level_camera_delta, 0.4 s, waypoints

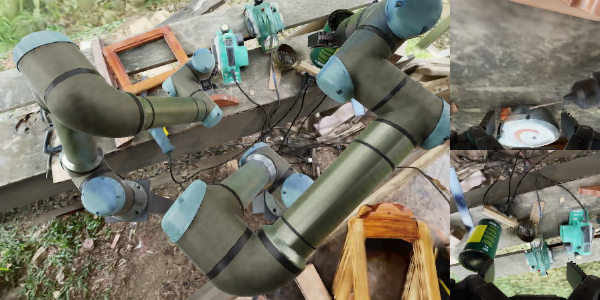R 286 581 457, -1 87 49, -100 0 -3, 88. L -102 994 594, -12 94 33, -94 0 -35, 81. Camera 1007, 1 96 26, 100 -1 0

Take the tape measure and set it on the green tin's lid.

L501460501494522502499
